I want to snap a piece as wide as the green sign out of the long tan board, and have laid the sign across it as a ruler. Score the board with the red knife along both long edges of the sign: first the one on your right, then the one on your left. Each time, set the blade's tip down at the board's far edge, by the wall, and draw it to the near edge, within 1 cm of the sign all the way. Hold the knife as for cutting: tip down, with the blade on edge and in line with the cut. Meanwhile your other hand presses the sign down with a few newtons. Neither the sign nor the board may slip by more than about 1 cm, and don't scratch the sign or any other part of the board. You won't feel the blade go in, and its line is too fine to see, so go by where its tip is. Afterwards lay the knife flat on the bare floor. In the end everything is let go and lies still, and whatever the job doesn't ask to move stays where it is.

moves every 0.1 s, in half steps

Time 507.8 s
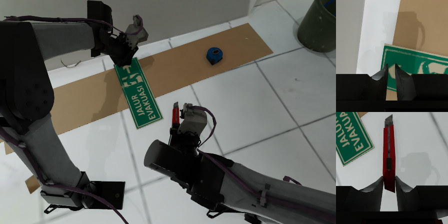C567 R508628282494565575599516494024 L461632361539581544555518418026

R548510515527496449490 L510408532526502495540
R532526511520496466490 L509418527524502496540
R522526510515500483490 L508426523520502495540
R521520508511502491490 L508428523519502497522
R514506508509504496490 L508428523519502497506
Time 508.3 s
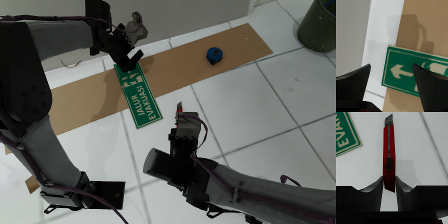C567 R511633283500560580600503498024 L461630362539580546555520419085

R515502506506504493490 L508428523519502497500
R515500504506504493490 L509434521518502497500
R515500504506504493490 L507452519514502496500
R515500504504504493490 L507474512507502498500
R515500504504502493490 L506488508
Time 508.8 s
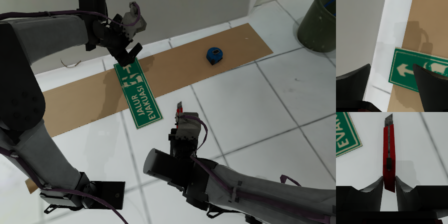C567 R511634283500560580600502498024 L461622364539576552555526421086

R513500504504502493490 L507492506
R513500504504502495490 L506498502
R510500503
R508500500
R504500499
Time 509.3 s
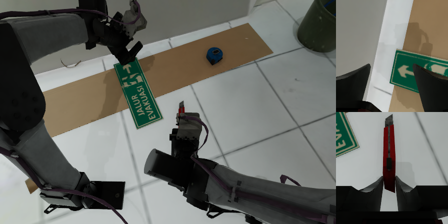C567 R513634283502558581600500497024 L462621365540575553555526421086

hold
hold
hold
R500500500500500500531
R500500500500500500531
R498498499499500502525
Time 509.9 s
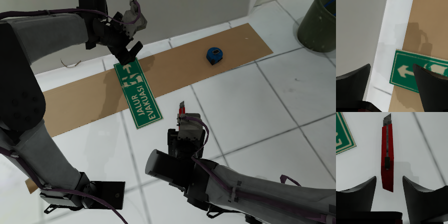C567 R514634283503558581600499497053 L462621365540575552555526420086

R493496502
R493496502
R493496502
R493496502
R479464507504500509500
R466432511506500516500
R466396511506500516500
R468374510504500516500
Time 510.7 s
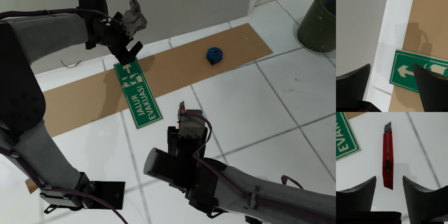C567 R514625283503558581600499497054 L462621365540575552555526420086

R484402506502500507533
R493436502501500502533
R496468501500500500519
R489476503
R482474505502500509500
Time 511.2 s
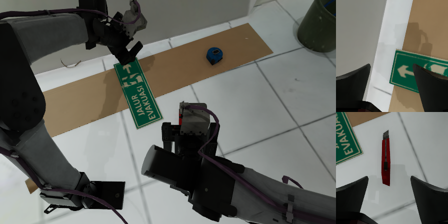C567 R515618283504559581600496497086 L462621365540575552555526420086

R482476505502500509500
R482478505502500507500
R482478505502500507500
R486484504502500507500
R493492502
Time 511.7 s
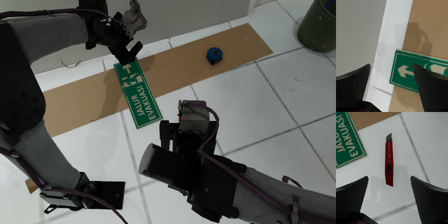C567 R513615283503558581600499497086 L462621365540575552555526420086

R496496501
R496496501
R496498501
hold
hold
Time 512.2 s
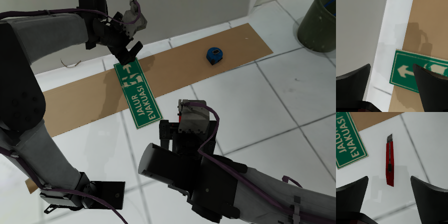C567 R513615283502558581600500497086 L462621365540575552555526420086

hold
hold
hold
hold
hold
